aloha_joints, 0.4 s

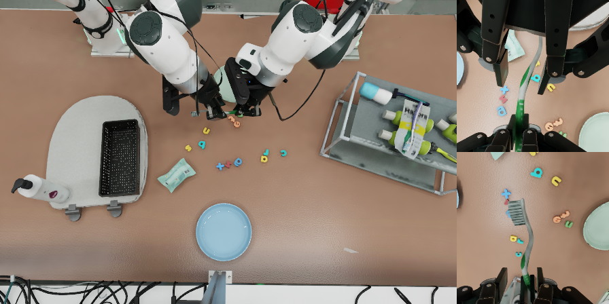R joints 28 20 16 -93 14 127 119, 498 5 310, -1 38 -93, -99 -11 -4, 40. L joints -36 9 -4 -113 -17 140 42, 486 54 280, 12 -38 -92, -95 -31 1, 12. Camera 882 21 1035, -33 0 -95, 0 100 1
[-0.633, 0.160, -0.074, -1.973, -0.297, 2.451, 0.727, 0.13, 0.483, 0.345, 0.281, -1.622, 0.243, 2.214, 2.071, 0.45]

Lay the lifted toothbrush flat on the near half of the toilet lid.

[-0.633, 0.160, -0.074, -1.974, -0.297, 2.451, 0.727, 0.00, 0.498, 0.382, 0.281, -1.625, 0.234, 2.258, 2.080, 0.44]
